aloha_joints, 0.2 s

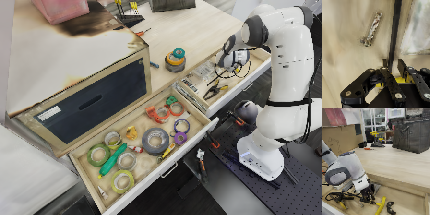R joints -25 46 -15 -115 8 173 46, 468 -436 -130, 8 -26 -96, 100 3 8, 28. Camera 72 540 800, 41 -35 -84, -65 -76 0
[-0.431, 0.803, -0.268, -2.007, 0.143, 3.021, 0.800, 0.32]

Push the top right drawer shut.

[-0.423, 0.775, -0.278, -2.023, 0.140, 3.005, 0.800, 0.31]
